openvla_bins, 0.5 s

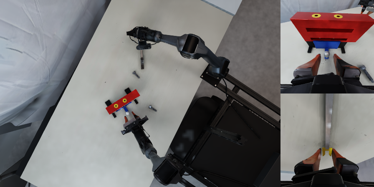R 1 -357 1460, -6 -27 96, -100 6 -4, 28. L -59 129 1415, -41 -64 65, 85 -53 1, 38. Camera 1469, 0 -4 -100

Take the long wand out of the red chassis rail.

118 127 132 140 130 115 0 128 128 128 128 128 128 96
